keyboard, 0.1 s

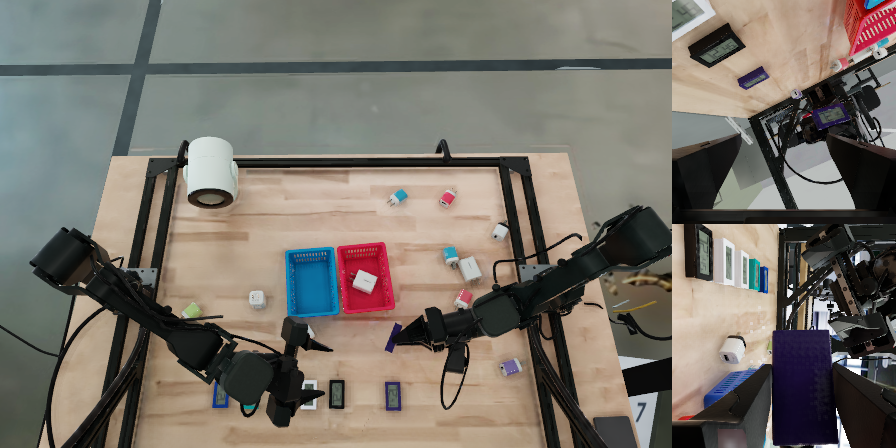R 113 891 164, -96 20 -19, -19 -98 -5, 30. L -33 887 106, 88 48 3, 20 -42 89, 78. Camera 1031, -1 91 42, 100 1 0

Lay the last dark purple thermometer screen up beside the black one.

R> a4 r2 s3 i3 q2 j2 x11 L> d5 r4 w2 i1 e1 l2
